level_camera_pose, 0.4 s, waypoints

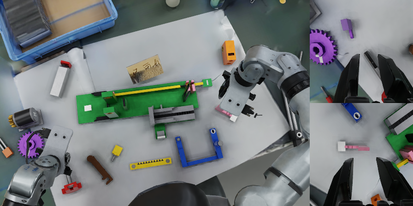R 192 738 142, -15 94 -30, -88 1 48, 32. L -250 777 -3, -7 97 23, 95 14 -28, 25. Camera 824, 0 98 18, 100 0 0
R548684286485594470412501548032 L437694249493597523595514472025

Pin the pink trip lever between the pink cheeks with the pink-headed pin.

R548684285485594470412501547032 L422689237488599506599512500026
